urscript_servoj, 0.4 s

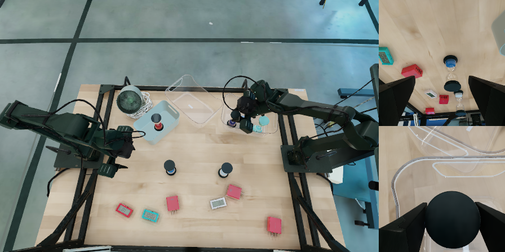R joints -39 75 41 -19 -19 -24, 171 -182 105, 12 63 -76, 98 -19 0, 45. L joints -13 55 53 -62 0 0, -53 251 174, -10 -41 -90, 97 -25 0, 69. Camera -262 24 935, 41 0 -91, 2 -100 1
servoj([-0.6850, 1.3112, 0.7102, -0.3392, -0.3292, -0.4186]) # right
rq_move(110) # right
servoj([-0.2242, 0.9664, 0.9172, -1.0836, 0.0002, 0.0076]) # left
rq_move(34) # left

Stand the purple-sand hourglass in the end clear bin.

servoj([-0.6841, 1.3170, 0.7065, -0.3375, -0.3238, -0.4211]) # right
rq_move(255) # right
rq_move(32) # left
